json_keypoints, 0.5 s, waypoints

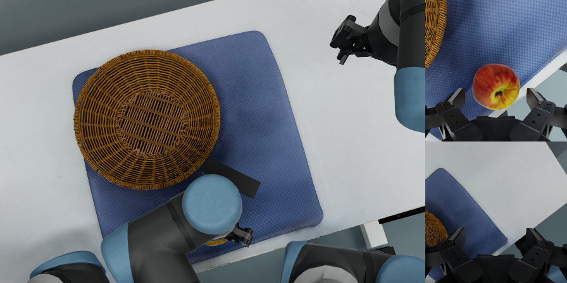R 330 -253 316, 0 -2 -100, -65 -76 1, 85. L 195 29 83, 0 0 -100, -66 -75 0, 85. Camera 106 53 1045, 24 -6 -97, -26 -97 0
{"right": {"points": [329.5, -251.2, 436.3, 363.7, -213.1, 315.7, 295.8, -293.2, 316.9]}, "left": {"points": [194.7, 28.7, 202.6, 160.0, -10.1, 82.4, 229.7, 68.4, 82.8]}}

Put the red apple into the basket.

{"right": {"points": [329.5, -251.2, 436.2, 363.6, -213.0, 315.6, 295.8, -293.1, 316.8]}, "left": {"points": [194.9, 28.3, 168.2, 160.0, -10.3, 48.0, 229.6, 68.2, 48.4]}}
